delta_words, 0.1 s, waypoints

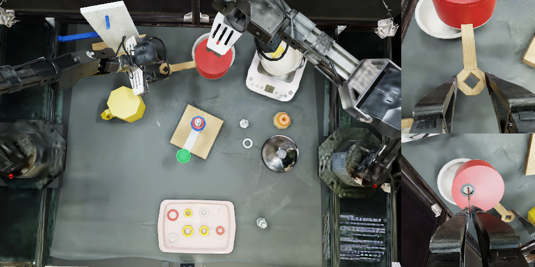R 65 670 289, 1 100 0, -50 0 -87, 2. L -94 795 255, 75 65 14, 18 0 -98, 36. Camera 860, 1 100 9, 100 -1 0

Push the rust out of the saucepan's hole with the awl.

R right 16 up 28 near 20 ccw 10 tipleft 1 close 2 L right 2 up 4 near 2 tipaway 0 close 36
